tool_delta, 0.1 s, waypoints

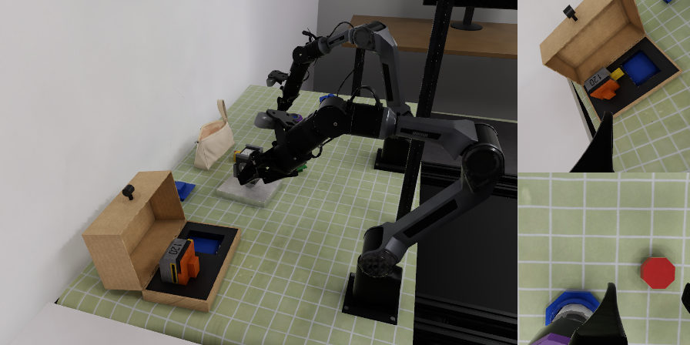R 87 674 1555, -30 95 10, 33 1 94, 66. L -7 491 795, -68 69 25, 64 39 67, 69. Camera 745, 0 52 86, 100 0 0

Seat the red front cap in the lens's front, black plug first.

R503518498499499498499 L500500500499500500501
